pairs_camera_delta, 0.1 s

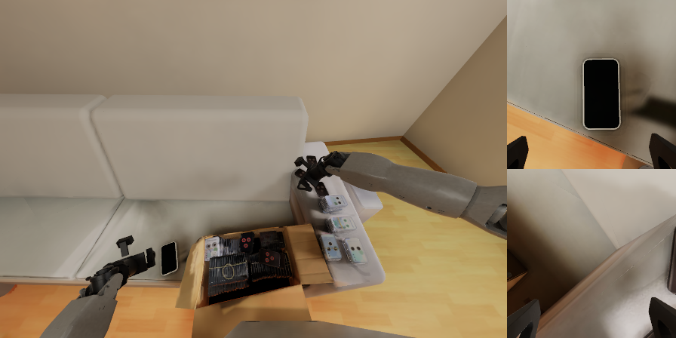R 242 63 785, -33 43 84, 59 -60 54, 80. L -458 369 656, -18 22 96, 93 -27 24, 89. Base. Camera 971, 0 -66 -75

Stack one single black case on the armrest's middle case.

R: position x=+28 y=-34 z=+34 rotation rx=+0.3 ry=+2.8 rz=+3.3 grip=+1 | L: position x=+0 y=+0 z=+0 rotation rx=+0.0 ry=+0.0 rz=+0.1
